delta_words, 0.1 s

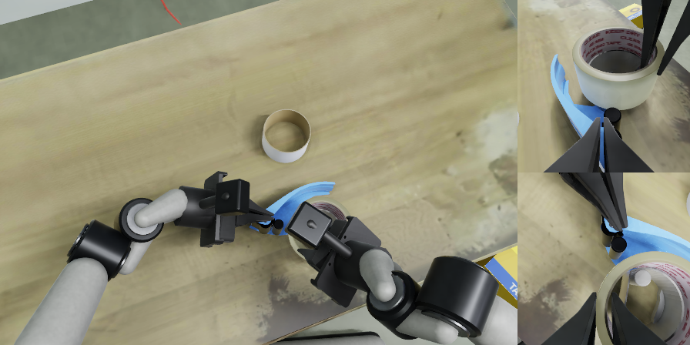R 94 646 102, -49 81 31, 53 -1 85, 12. L 33 662 153, 92 40 -1, -3 4 -100, 3. Camera 726, 3 95 32, 100 -4 0

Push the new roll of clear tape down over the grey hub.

R left 5 down 4 near 4 tipnear 1 cw 3 close 12 L left 3 down 11 near 7 tipnear 1 tipleft 1 close 1
